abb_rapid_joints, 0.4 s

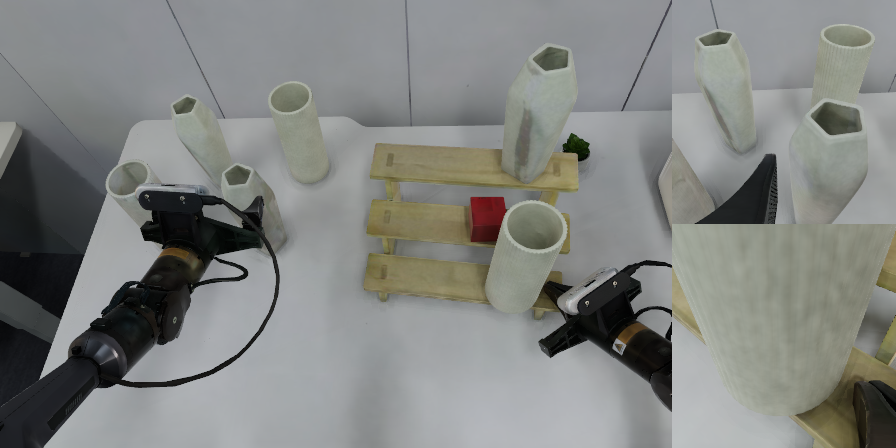R joints 2 116 -22 -32 -61 -5, 344 -190 65, 71 51 -49, 60 -80 2, 0. L joints -3 79 -33 3 -17 -3, 393 283 241, 91 -6 -42, -6 -100 1, 99. Camera 5 -2 862, 49 17 -86, 8 -99 -14
T_ROB_R: MoveAbsJ [1.9,116.1,-22.3,-32.2,-61.4,-4.8], vmax, fine, tool0;
T_ROB_R: g_MoveTo 0.0;
T_ROB_L: MoveAbsJ [-3.2,79.1,-33.4,3.2,-17.3,-2.7], vmax, fine, tool0;
T_ROB_L: g_MoveTo 98.6;

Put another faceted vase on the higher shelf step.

T_ROB_R: MoveAbsJ [1.6,117.8,-21.8,-31.2,-57.5,-5.2], vmax, fine, tool0;
T_ROB_L: MoveAbsJ [-3.2,81.8,-36.6,3.6,-17.1,-2.9], vmax, fine, tool0;
T_ROB_L: g_MoveTo 99.1;
